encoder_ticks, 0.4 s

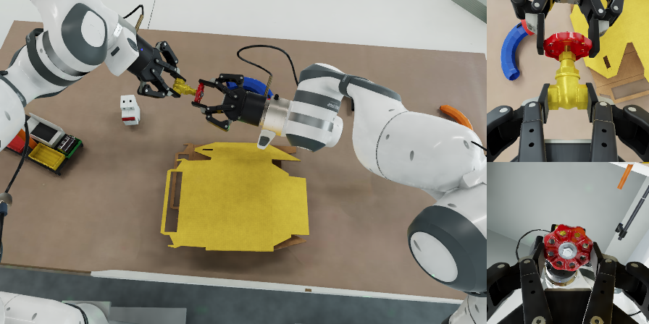R joints 21 21 12 -114 126 119 14, 539 134 217, 21 98 6, -92 22 -31, 54. L joints -8 -1 -6 -116 -39 118 114, 550 188 221, 3 -57 -82, -96 22 -18, 39. Camera 8 1 965, 43 2 -90, 7 -100 2
2290,2291,2187,755,3480,3403,2203,54,1957,2034,1985,728,1603,3393,3344,39

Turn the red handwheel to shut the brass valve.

2235,2300,2245,757,3470,3410,2884,15,1957,2030,1984,726,1604,3393,3338,0
